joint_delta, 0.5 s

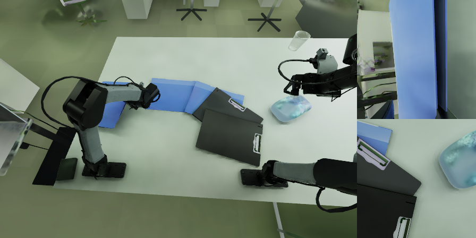R joints -14 78 98 -84 -6 -11, 276 -424 303, 45 0 -89, -2 -100 -1, 98. L joints -29 116 71 -47 -65 -11, 374 340 78, 43 80 -42, -8 -43 -90, 31. Camera -85 -1 727, 46 4 -89, 5 -100 -2

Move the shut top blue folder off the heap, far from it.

L476544479463572466514
